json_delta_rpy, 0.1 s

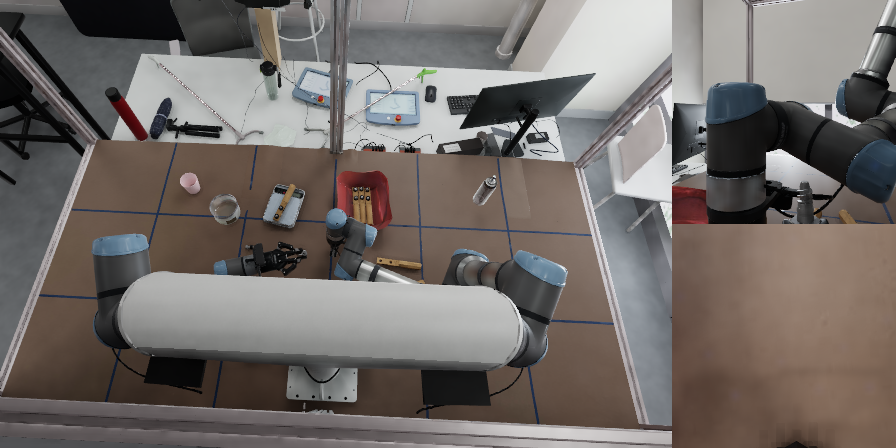R 464 -21 17, 0 0 -100, -99 12 0, 19. L 355 98 223, 25 -97 1, -97 -25 0, 21. Camera -155 -25 1609, 42 0 -91, 4 -100 2

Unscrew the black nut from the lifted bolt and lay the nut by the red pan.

{"right": {"position": {"x": 0.0, "y": 0.0, "z": 1.0}, "rotation": {"roll": 0.0, "pitch": 0.0, "yaw": 0.2}, "grip": 0.46}, "left": {"grip": 0.00}}
